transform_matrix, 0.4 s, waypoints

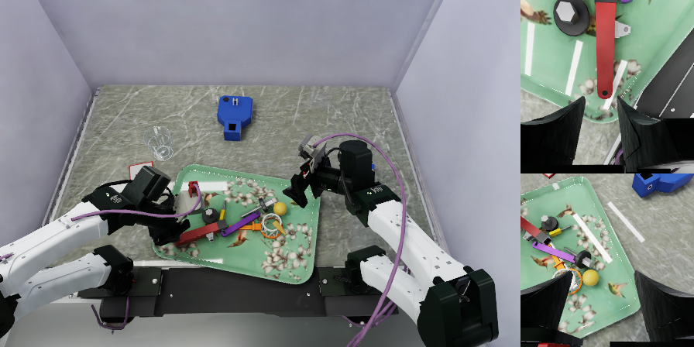R 233 -143 156, 51 75 -42, 82 -57 -2, 86. L 122 175 69, 16 -47 -87, -93 -36 2, 42. Camera -197 -38 878, 53 -2 -85, -1 -100 1
right matrix: 0.250 0.824 0.509 0.233 0.335 -0.566 0.753 -0.143 0.909 -0.018 -0.417 0.156; gripper: 0.086
left matrix: 0.322 -0.934 0.157 0.122 -0.809 -0.358 -0.466 0.175 0.491 0.022 -0.871 0.069; gripper: 0.042

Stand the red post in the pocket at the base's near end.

right matrix: 0.235 0.832 0.502 0.233 0.338 -0.555 0.760 -0.141 0.911 -0.009 -0.412 0.157
left matrix: 0.307 -0.940 0.150 0.120 -0.805 -0.341 -0.485 0.170 0.507 0.028 -0.862 0.071
